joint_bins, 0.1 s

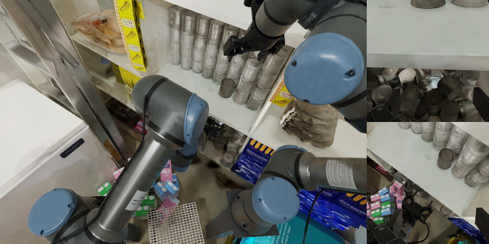R joints -43 -53 -111 -86 69 43, 371 -239 423, 47 -2 -88, 0 -100 3, 88. L joints -130 -150 -114 55 96 -4, 458 -220 -46, 73 -48 -49, -55 -83 0, 88. Camera -104 -16 767, 57 -6 -82, -5 -100 4

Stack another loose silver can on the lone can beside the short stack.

128 128 128 128 128 128 255 125 113 146 123 139 121 255
